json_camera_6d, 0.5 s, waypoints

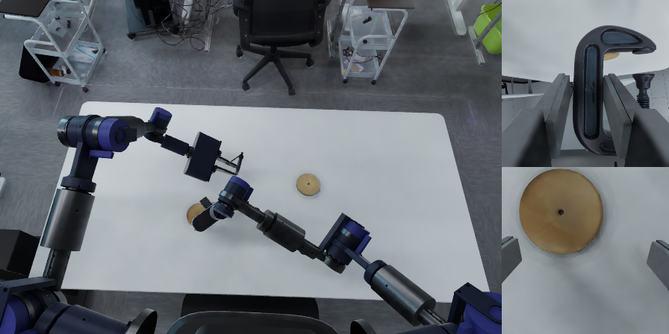R -146 165 1209, -24 16 96, 78 -55 29, 90. L -62 11 1244, 85 37 36, 25 -91 33, 23. Camera 1236, 1 -44 -90
{"right": {"position": [-0.146, 0.165, 1.209], "rotation": [-0.575, -0.818, -0.008, 0.782, -0.553, 0.287], "gripper": 0.090}, "left": {"position": [-0.062, 0.011, 1.244], "rotation": [-0.453, 0.189, 0.871, 0.253, -0.910, 0.329], "gripper": 0.023}}

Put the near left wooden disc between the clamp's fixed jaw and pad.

{"right": {"position": [-0.167, 0.197, 1.229], "rotation": [-0.563, -0.826, 0.013, 0.794, -0.537, 0.284], "gripper": 0.090}, "left": {"position": [-0.062, 0.011, 1.244], "rotation": [-0.453, 0.189, 0.871, 0.253, -0.909, 0.330], "gripper": 0.000}}
